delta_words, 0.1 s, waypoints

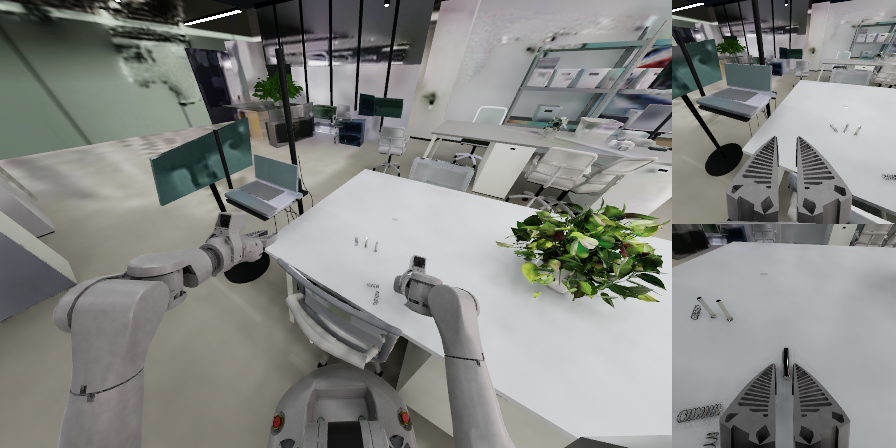R 276 648 440, 22 77 60, 93 1 -36, 30. L -220 420 473, 21 47 86, 97 0 -23, 33. Base. Camera 666, 0 62 78, 100 0 0

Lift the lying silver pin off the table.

R right 0 tipaway 0 close 6 L right 0 tipaway 0 B500500500
